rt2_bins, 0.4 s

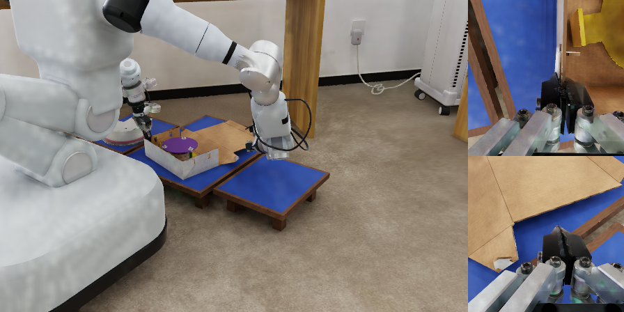R 522 -219 161, 52 69 -50, 78 -62 -5, 0. L 355 135 155, 21 -6 -98, -24 -97 1, 5. Camera -823 -1100 959, 73 51 -46, 58 -82 0

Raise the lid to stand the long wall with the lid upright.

0 139 124 122 131 118 138 255 128 128 128 128 128 128 255
